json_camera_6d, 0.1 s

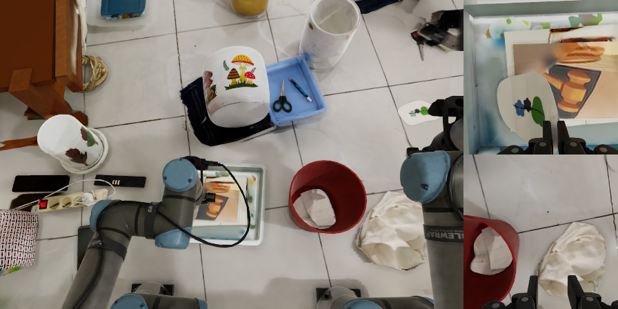R 454 27 744, 3 33 94, 100 3 -5, 32. L -109 147 968, 3 32 95, 100 5 -5, 9. Camera 1117, -4 -33 -94
{"right": {"position": [0.454, 0.027, 0.744], "rotation": [0.044, -0.944, 0.327, 0.998, 0.030, -0.047], "gripper": 0.032}, "left": {"position": [-0.109, 0.147, 0.968], "rotation": [0.065, -0.946, 0.319, 0.997, 0.051, -0.051], "gripper": 0.009}}

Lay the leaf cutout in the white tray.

{"right": {"position": [0.454, 0.027, 0.744], "rotation": [0.044, -0.944, 0.328, 0.998, 0.030, -0.047], "gripper": 0.031}, "left": {"position": [-0.066, 0.163, 1.002], "rotation": [0.067, -0.945, 0.321, 0.997, 0.052, -0.054], "gripper": 0.000}}
